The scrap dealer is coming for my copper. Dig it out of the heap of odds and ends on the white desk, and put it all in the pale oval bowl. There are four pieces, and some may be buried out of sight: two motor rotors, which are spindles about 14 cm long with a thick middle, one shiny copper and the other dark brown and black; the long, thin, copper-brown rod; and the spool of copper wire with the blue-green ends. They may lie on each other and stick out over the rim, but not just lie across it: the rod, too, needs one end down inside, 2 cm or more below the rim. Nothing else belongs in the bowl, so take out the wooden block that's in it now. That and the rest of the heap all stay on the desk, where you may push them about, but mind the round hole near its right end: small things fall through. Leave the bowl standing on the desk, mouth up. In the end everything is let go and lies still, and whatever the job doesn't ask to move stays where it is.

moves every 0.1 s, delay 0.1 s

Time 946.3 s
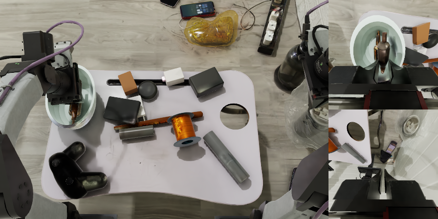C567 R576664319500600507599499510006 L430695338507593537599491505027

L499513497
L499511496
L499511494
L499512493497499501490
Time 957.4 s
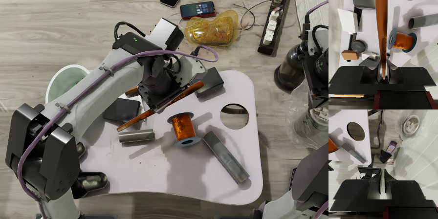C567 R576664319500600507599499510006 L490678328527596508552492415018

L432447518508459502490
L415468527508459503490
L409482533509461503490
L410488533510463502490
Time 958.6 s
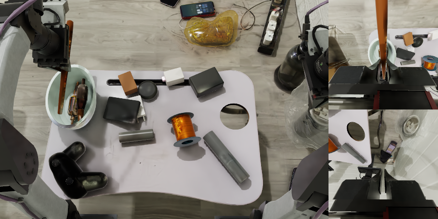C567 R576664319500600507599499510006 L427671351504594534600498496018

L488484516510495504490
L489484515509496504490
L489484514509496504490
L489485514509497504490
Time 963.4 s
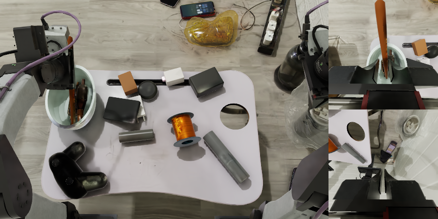C567 R576664319500600507599499510006 L425689351502582556600501494030

L499504497
L500504497
L500504497
L499504497
L499504497
L500504497
L500504497
L499504498
L499504498
L500503498
hold
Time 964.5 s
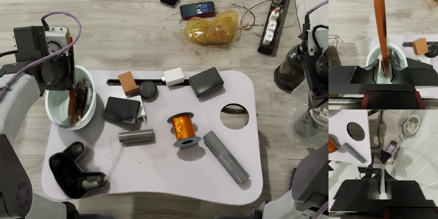C567 R576664319500600507599499510006 L425690350502583555600501494030

hold
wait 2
L501488501
L501476501
L501459500499504501506
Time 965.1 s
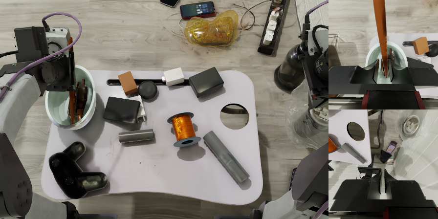C567 R576664319500600507599499510006 L425690348503585553600501494030

L501441503500507502506
L511434496499516504509
L522436484495523506506
L547457469491529506512
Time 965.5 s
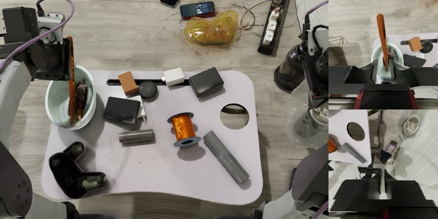C567 R576664319500600507599499510006 L425675350503586551599505485040

L568473461490533506509
L580487455489534506514
L578488455491531507509
L574487459493529507513
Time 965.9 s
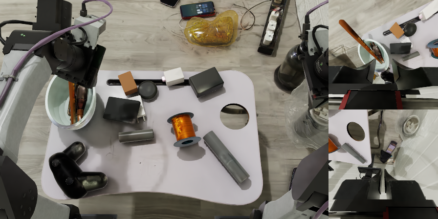C567 R576664319500600507599499510006 L450673340514593535587505450056

L571485462495527507509
L570485465495526507514
L570490466494526508509
L570497466492526509513
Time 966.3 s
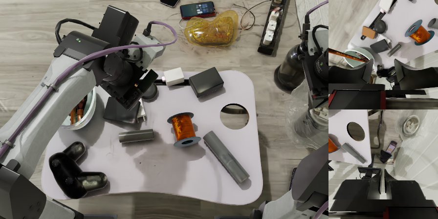C567 R576664319500600507599499510006 L475670329518595524565507425072

L569500464491526509509
L561508467491526509511
L553515470491527509506
L532525479492523508500
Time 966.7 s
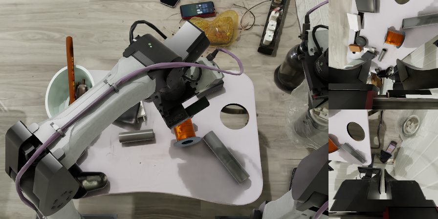C567 R576664319500600507599499510006 L498675319515598510540504408085

L516529486493519506500
L505517493496512503500
L502507495497507501500
L504501497498504499500
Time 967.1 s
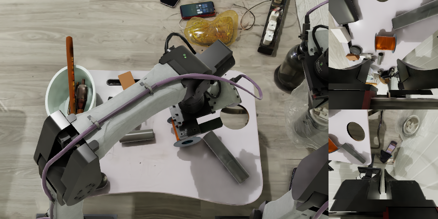C567 R576664319500600507599499510006 L501682317509600504526501403085

L505500497499503499500
L505500497498502499500
L505500497
L504500497
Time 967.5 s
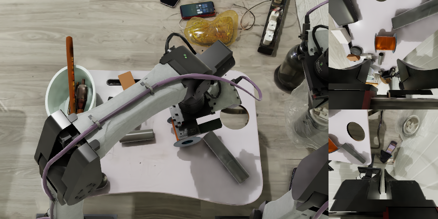C567 R576664319500600507599499510006 L501683317508600503525501403085

L504498498
L504496498
L503496499
L502497499
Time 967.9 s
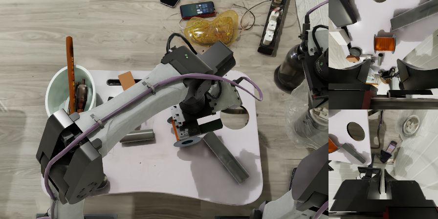C567 R576664319500600507599499510006 L502682317510600502524500403085

L500499498
L499499498
L499500498
L499500498
hold
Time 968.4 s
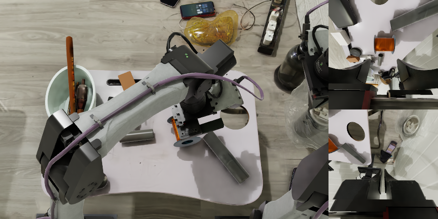C567 R576664319500600507599499510006 L503682316510599502524500403085

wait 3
L500512500
L501524500
L502536500501500500500
L504543501
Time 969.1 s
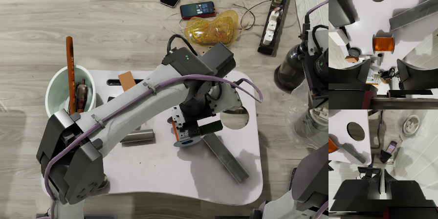C567 R576664319500600507599499510006 L501686315507600500524498403085

L508538505503500498500
L510532508504500497500
L510527509504500496500
L508525507503500497500
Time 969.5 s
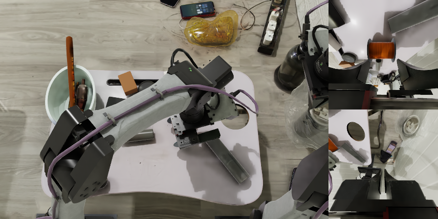C567 R576664319500600507599499510006 L502695315508600500523498403085

L507526506503499498500
L506527505
L505521504
L503515504
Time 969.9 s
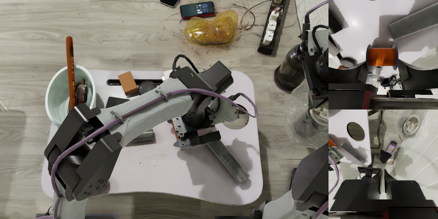C567 R576664319500600507599499510006 L503701315508600500523498403085

L503509505502499498500
L502508504
L501508503
L501508503
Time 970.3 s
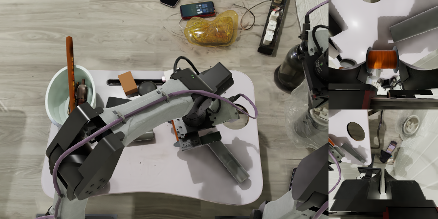C567 R576664319500600507599499510006 L504701315509600501523499403085

L500507502
L500505502
L500503502
L500501502
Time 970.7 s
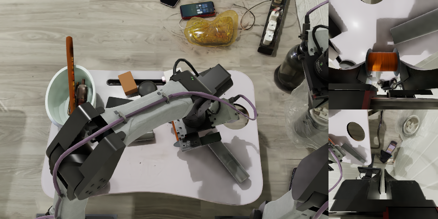C567 R576664319500600507599499510006 L504703316510600502523500403085

hold
hold
hold
hold
L499500499500500501460
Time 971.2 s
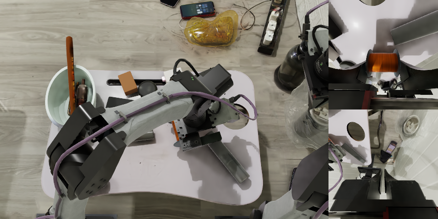C567 R576664319500600507599499510006 L504703316510599502523500403085

L499500499500500501460
L499500500500500501460
L499500500500499500460
L499500500500499500460
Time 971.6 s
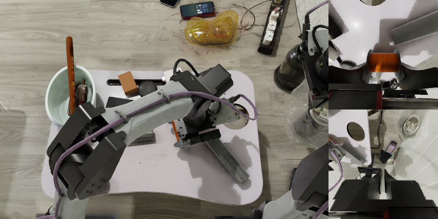C567 R576664319500600507599499510006 L504703316510599502523500403072

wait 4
L499489500
L499477500
L499458500501493499490
L500438500502487498490
L501415502505479496490
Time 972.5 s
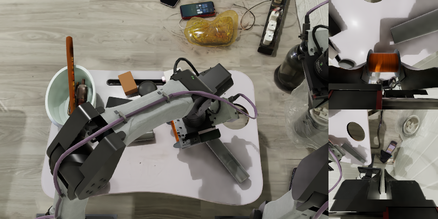C567 R576664319500600507599499510006 L504700315508600501528498404072

L499398503507474495490
L478399504507468495490
L455405505508464495490
L426431508507463496490
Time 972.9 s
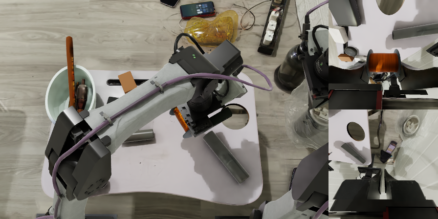C567 R576664319500600507599499510006 L505680318512599507552500415072

L410452512507464497490
L406471514508467497490
L411480515509470497490
L419483520511473496490
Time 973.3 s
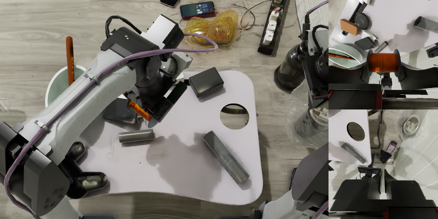C567 R576664319500600507599499510006 L474674321507599510581500441072

L424482525514474494490
L425481528516475494490
L425481528516476495490
L429481526516479496490
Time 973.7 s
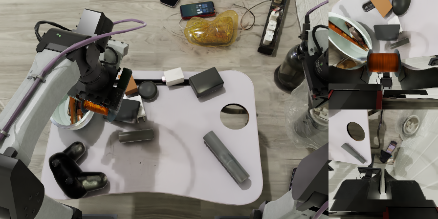C567 R576664319500600507599499510006 L447675326503599515596501473072

L433482526516481497490
L449481522515487497490
L462480519514492498490
L482480516513499498490
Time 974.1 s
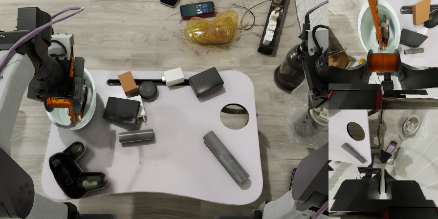C567 R576664319500600507599499510006 L426676330499598520600501498072

L495480514512503499490
L502480513511505499490
L502480512511504499490
L501480512510504500490
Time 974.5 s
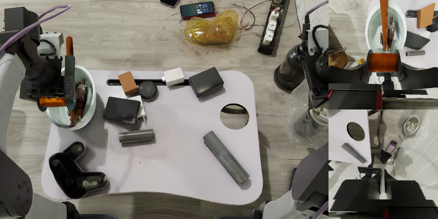C567 R576664319500600507599499510006 L425676330500598521600500499072

L501480512510504500490
L501481511510504500490
L500481510509503500490
L500483508508502500490
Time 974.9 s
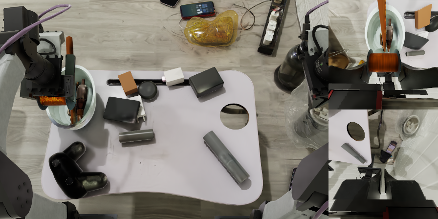C567 R576664319500600507599499510006 L426675331501597525600500496072

L500487507506501500490
L499494504
hold
L499502501
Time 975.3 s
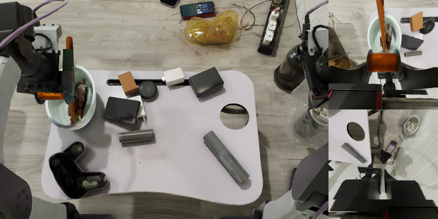C567 R576664319500600507599499510006 L426671333502595530600500494072

hold
L499515501499497500490
L500528501499496500490
L500540500499495500490
L500548497497494500490
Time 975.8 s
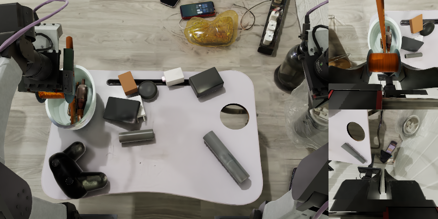C567 R576664319500600507599499510006 L426675334502595531600500494072

L500541498498494500490
L500534501500495501490
L499531502500496501490
L499533499498496501490
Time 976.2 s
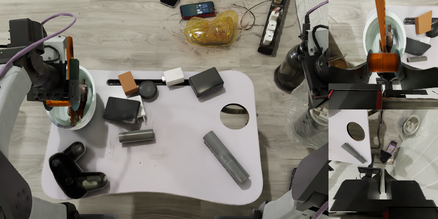C567 R576664319500600507599499510006 L426684334502595532600500496072

L499527497497497501490
L499522496497497501490
L500518496496497501490
L500518494495497501490
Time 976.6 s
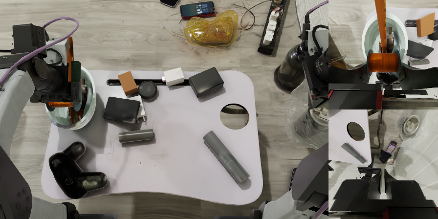C567 R576664319500600507599499510006 L426686335501594534600500496072

L500517493495497501490
L499518492494497501490
L499516492494497501490
L499512494496497501490
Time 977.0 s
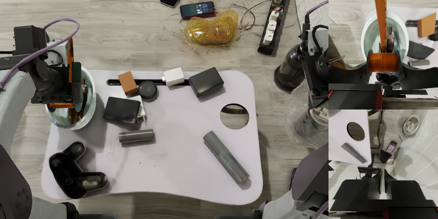C567 R576664319500600507599499510006 L426689334501595532600499498072

L499506497
L499501499
hold
hold
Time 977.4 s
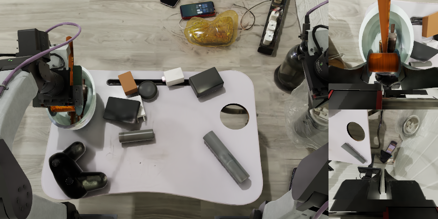C567 R576664319500600507599499510006 L425691333500595530600500500072

hold
hold
L501499500500501500516
L501499500500501500516
L501499500500501500515
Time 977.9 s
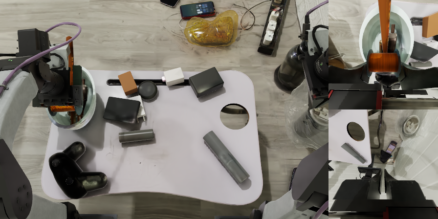C567 R576664319500600507599499510006 L425691334500595531600500500085

L501500498
L500500497
L500500497
L500500497
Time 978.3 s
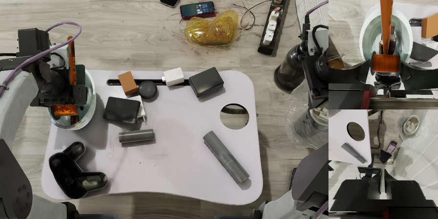C567 R576664319500600507599499510006 L425691334500595531600500500086

L500490497
L500480497
L499468495
L499461491
L500454483497500499500
L500450478496500499500
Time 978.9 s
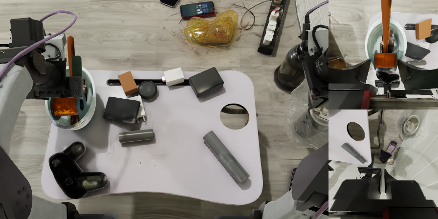C567 R576664319500600507599499510006 L425680336499594535600501500086

L499455475495500499500
L499463474494500499500
L500480476493500499500
L500492479493500499500
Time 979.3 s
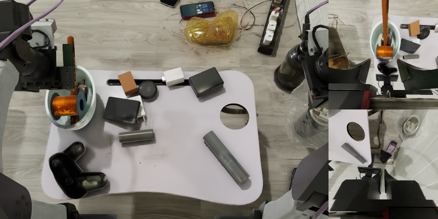C567 R576664319500600507599499510006 L425666334499593536600501500086

L500499483493500499500
L499499487495500499500
L499498490496500500500
L499498492
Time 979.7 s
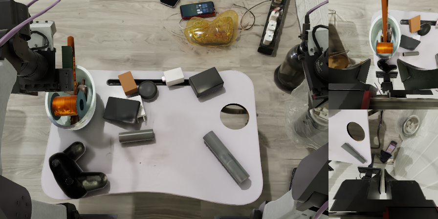C567 R576664319500600507599499510006 L426666331500595532600500500086

L499498494
L499499495
L499499497
hold
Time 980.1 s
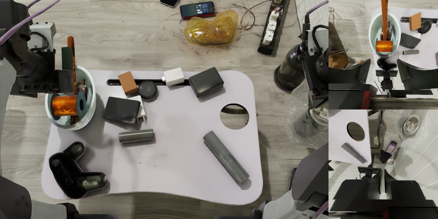C567 R576664319500600507599499510006 L426666330500595530600500500086

hold
hold
hold
hold
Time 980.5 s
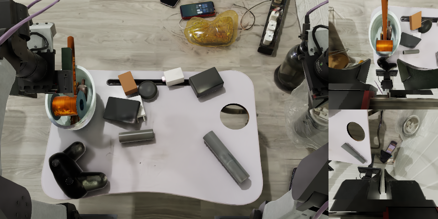C567 R576664319500600507599499510006 L426666330500595530600500500086

hold
hold
hold
hold
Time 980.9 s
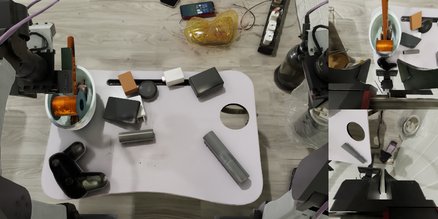C567 R576664319500600507599499510006 L426666330500595530600500500086

hold
hold
hold
hold
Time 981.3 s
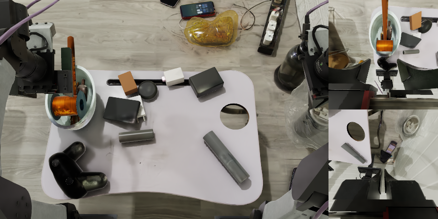C567 R576664319500600507599499510006 L426666330500595530600500500086

hold
hold
hold
hold
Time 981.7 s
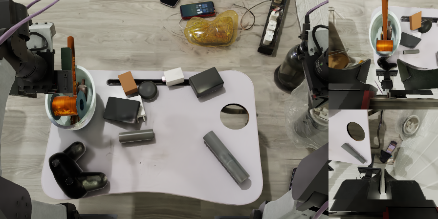C567 R576664319500600507599499510006 L426666330500595530600500500086

done
